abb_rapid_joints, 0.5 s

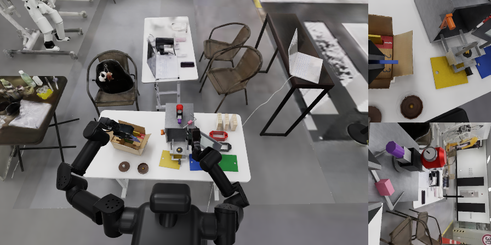R joints -28 -24 31 -114 -49 41 -39, 590 -76 270, 95 19 -26, 19 -98 -2, 44. L joints -57 63 -44 -94 3 8 -85, 502 305 271, 15 -40 -91, -94 22 -25, 5. Camera -106 -48 1380, 56 2 -83, 6 -100 2
T_ROB_R: MoveAbsJ [-28.2,-23.7,30.9,-114.4,-49.4,40.5,-39.0], vmax, fine, tool0;
T_ROB_R: g_MoveTo 44.0;
T_ROB_L: MoveAbsJ [-57.2,62.7,-44.4,-93.6,2.9,7.7,-85.0], vmax, fine, tool0;
T_ROB_L: g_MoveTo 5.1;

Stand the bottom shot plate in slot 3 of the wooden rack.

T_ROB_R: MoveAbsJ [-30.3,-18.7,36.7,-110.2,-43.2,36.3,-39.4], vmax, fine, tool0;
T_ROB_R: g_MoveTo 45.3;
T_ROB_L: MoveAbsJ [-63.1,54.6,-47.8,-74.0,0.4,-1.7,-93.9], vmax, fine, tool0;
T_ROB_L: g_MoveTo 0.0;
